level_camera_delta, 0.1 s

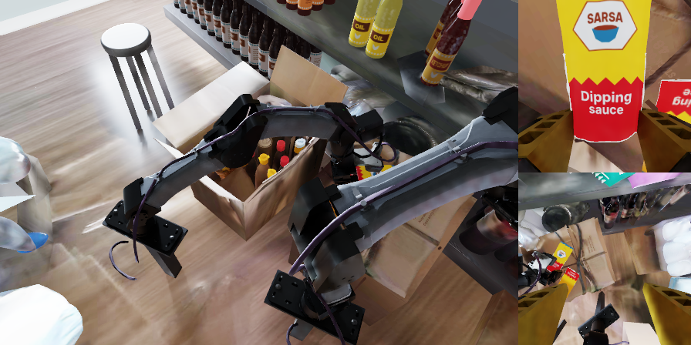R 379 442 269, 42 87 24, 49 0 -87, 93. L 248 749 516, 28 96 1, -2 1 -100, 68. Camera 1094, 0 82 58, 100 0 0

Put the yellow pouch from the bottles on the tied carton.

R500500500500500500500 L505503495498501498494
